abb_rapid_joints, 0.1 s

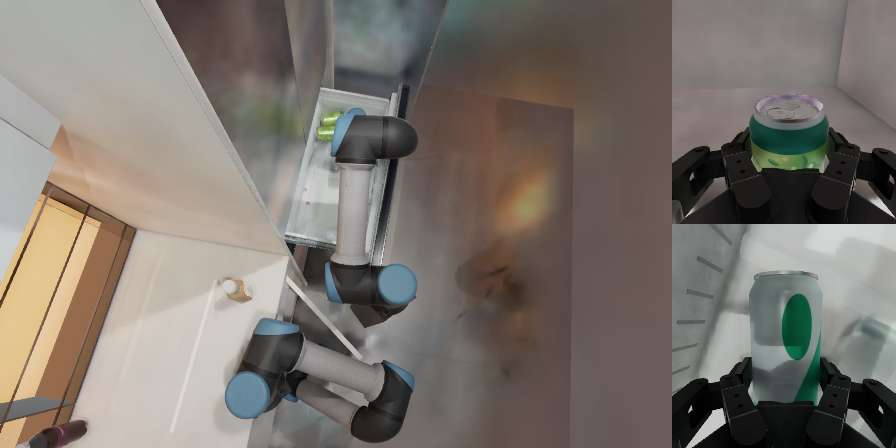R joints -219 -27 92 -151 -90 165, 577 -538 564, -5 5 -100, 40 92 2, 60. L joints -326 24 119 -153 -96 -181, 182 240 428, 76 62 -18, 63 -77 0, 63. Camera -15 -25 2083, 24 -17 -96, -58 -81 0
T_ROB_R: MoveAbsJ [-218.8,-27.0,91.6,-151.0,-89.6,164.6], vmax, fine, tool0;
T_ROB_R: g_MoveTo 60.4;
T_ROB_L: MoveAbsJ [-326.3,23.8,119.2,-153.1,-95.6,-181.0], vmax, fine, tool0;
T_ROB_L: g_MoveTo 63.0;

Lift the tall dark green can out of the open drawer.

T_ROB_R: g_MoveTo 20.3;
T_ROB_L: MoveAbsJ [-326.6,24.3,118.6,-153.0,-95.9,-181.1], vmax, fine, tool0;
T_ROB_L: g_MoveTo 22.9;
